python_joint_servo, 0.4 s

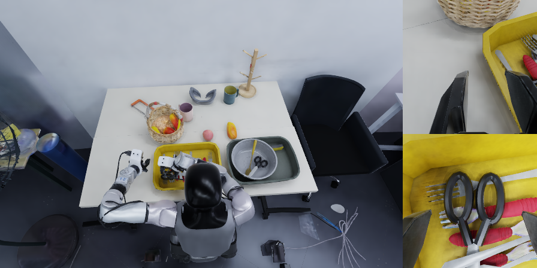R joints -86 9 48 29 21 74 32, 263 158 60, 10 47 -88, 99 -14 4, 81. L joints -51 112 -73 -14 -97 -3 -11, 306 272 120, 78 -25 -57, -29 -96 2, 33. Camera -191 19 1071, 55 -2 -83, -4 -100 0
right.servo_j([-1.493, 0.160, 0.838, 0.499, 0.370, 1.291, 0.557])
right.gripper.move(0.081)
left.servo_j([-0.891, 1.960, -1.274, -0.240, -1.690, -0.044, -0.196])
left.gripper.move(0.033)

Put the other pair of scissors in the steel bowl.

right.servo_j([-1.493, 0.162, 0.842, 0.497, 0.362, 1.266, 0.552])
right.gripper.move(0.082)
left.gripper.move(0.032)
